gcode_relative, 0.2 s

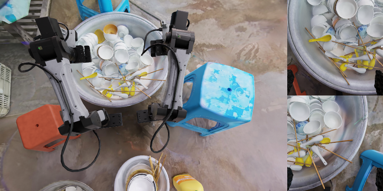R 271 -201 563, 47 0 -88, -1 -100 -1, 94. L 270 192 566, 47 -2 -88, 0 -100 2, 94. Camera -105 -18 1129, 27 -10 -96, -14 -99 6

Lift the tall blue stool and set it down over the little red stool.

T1 G91 G1 X-16.3 Y-16.5 Z1.7 A-1.4 B-1.7 C-0.6 S94.0
